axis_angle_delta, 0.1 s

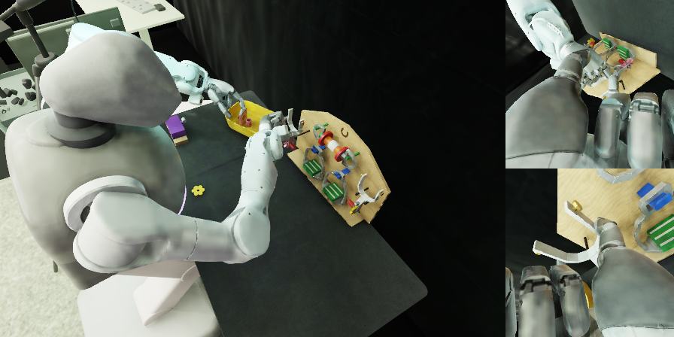R 626 60 205, 100 -2 1, -2 -100 0, 70, tips -59 -57 202, -58 -142 201, -27 -79 96, -7 -82 91, 12 -87 82. L 454 200 218, -3 -81 -59, 94 18 -30, 43, tips -54 69 196, -53 123 197, -26 79 97, -7 82 92, 11 86 82. Camera 86 -554 926, 32 54 -78, 86 -51 0

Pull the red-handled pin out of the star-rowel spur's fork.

right position: -0.5 0.0 0.1; rotation: -0.38 -0.93 0.00 0.2; gripper: 2.7
left position: 0.0 0.0 0.0; rotation: 0.41 -0.82 0.40 0.1; gripper: 4.5; middle: 0.0 0.0 0.0; little: 0.0 0.0 0.0
